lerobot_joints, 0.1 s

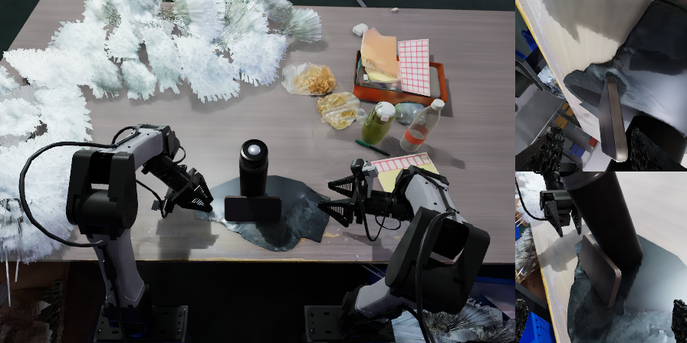R joints -25 90 55 -72 -71 -83, 265 -195 162, 32 90 -30, 80 -43 -41, 94. L joints -4 117 79 -75 45 -101, 284 107 70, -33 -69 -65, 87 5 -50, 44. Camera -89 -4 840, 53 -2 -85, 0 -100 3
{"right_j1.pos": -25.0, "right_j2.pos": 90.1, "right_j3.pos": 54.7, "right_j4.pos": -72.4, "right_j5.pos": -71.4, "right_j6.pos": -83.1, "right_grip.pos": 100, "left_j1.pos": -4.4, "left_j2.pos": 116.6, "left_j3.pos": 79.4, "left_j4.pos": -75.0, "left_j5.pos": 45.3, "left_j6.pos": -100.6, "left_grip.pos": 47}

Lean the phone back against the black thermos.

{"right_j1.pos": -25.0, "right_j2.pos": 90.1, "right_j3.pos": 54.7, "right_j4.pos": -72.4, "right_j5.pos": -71.4, "right_j6.pos": -83.1, "right_grip.pos": 100, "left_j1.pos": -4.1, "left_j2.pos": 114.6, "left_j3.pos": 78.4, "left_j4.pos": -74.0, "left_j5.pos": 44.1, "left_j6.pos": -101.0, "left_grip.pos": 48}
